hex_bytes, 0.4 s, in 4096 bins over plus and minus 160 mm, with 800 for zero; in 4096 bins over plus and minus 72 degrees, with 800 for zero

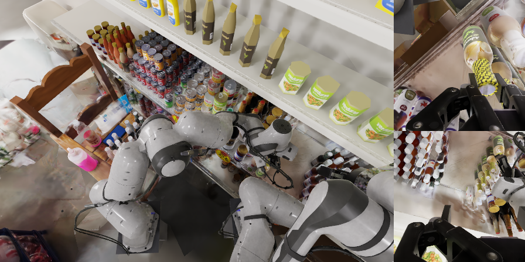R 438 611 181, 20 88 43, -94 5 34, 89. L 384 993 364, 19 98 -4, -13 7 99, 29. Camera 1275, 1 88 48, 100 -1 0

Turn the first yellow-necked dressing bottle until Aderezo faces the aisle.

8008008008008008000007CB803854800800800FFF
